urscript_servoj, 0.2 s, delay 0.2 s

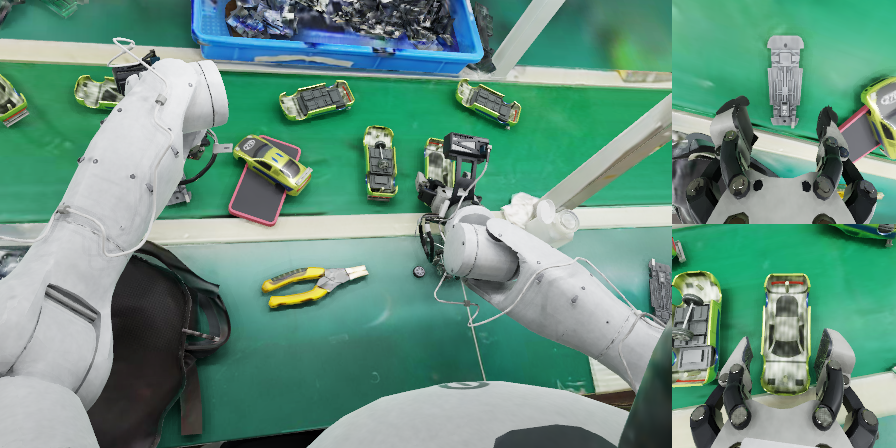R joints -55 -49 31 -88 -25 47 9, 534 -264 24, 81 -14 -57, -17 -99 0, 76. L joints 35 -74 -45 -61 47 42 -74, 558 206 58, 26 7 -96, 28 -96 0, 73. Camera 96 186 851, 38 -26 -89, -13 -96 23
servoj([-0.9661, -0.8498, 0.5458, -1.5323, -0.4301, 0.8287, 0.1579]) # right
rq_move(94) # right
servoj([0.6047, -1.2835, -0.7889, -1.0586, 0.8174, 0.7361, -1.2941]) # left
rq_move(100) # left

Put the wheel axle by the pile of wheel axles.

servoj([-0.9666, -0.7862, 0.5463, -1.6568, -0.4318, 0.8983, 0.1995]) # right
rq_move(92) # right
rq_move(99) # left
